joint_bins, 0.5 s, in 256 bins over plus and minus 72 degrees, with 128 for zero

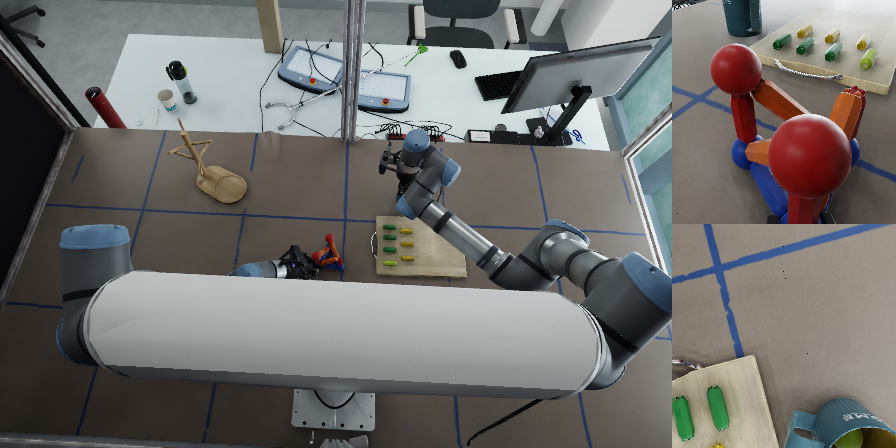R joints 52 -43 74 -89 123 -26, 656 -213 143, 0 0 -100, 96 -26 0, 33. L joints -19 -113 -77 -173 -85 -20, 400 89 20, 39 -67 -63, -86 -50 0, 34. Camera -144 5 1489, 44 1 -90, 4 -100 1

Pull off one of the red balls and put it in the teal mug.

130 129 124 130 129 126 0 128 128 128 128 128 128 1
